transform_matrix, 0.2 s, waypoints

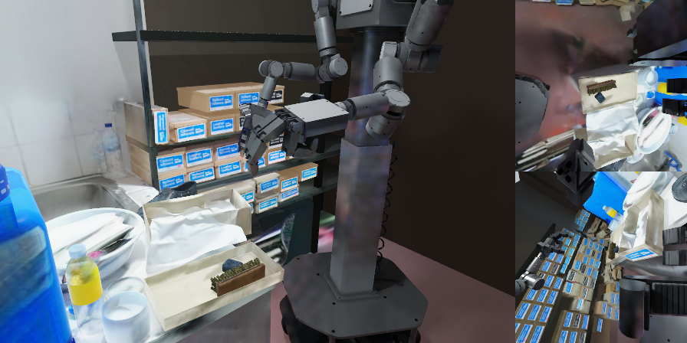R 399 -154 276, 22 98 0, 14 -3 99, 113, tips -60 -33 151, -97 -161 147, -73 -182 144, -6 -90 64. L 403 399 345, 11 -41 -91, 77 61 -18, 117, tips -61 52 145, -88 182 129, -68 210 124, -11 105 32. Base. Camera 589 1125 581, -16 -93 -34, -99 17 0
right matrix: -0.965 0.145 0.217 0.399 0.215 -0.031 0.976 -0.154 0.148 0.989 -0.001 0.276; gripper: 0.113; thumb: -0.060 -0.033 0.151; index: -0.097 -0.161 0.147; middle: -0.073 -0.182 0.144; ring: -0.006 -0.090 0.064
left matrix: -0.624 0.774 0.109 0.403 0.681 0.607 -0.410 0.399 -0.383 -0.182 -0.906 0.345; gripper: 0.117; thumb: -0.061 0.052 0.145; index: -0.088 0.182 0.129; middle: -0.068 0.210 0.124; ring: -0.011 0.105 0.032
base: 0.000 0.000 0.000

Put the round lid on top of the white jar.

right matrix: -0.965 0.145 0.217 0.399 0.215 -0.032 0.976 -0.154 0.148 0.989 -0.001 0.276; thumb: -0.060 -0.034 0.151; index: -0.097 -0.162 0.147
left gripper: 0.118; index: -0.089 0.182 0.129; middle: -0.068 0.210 0.123
base: 0.010 0.000 -0.006
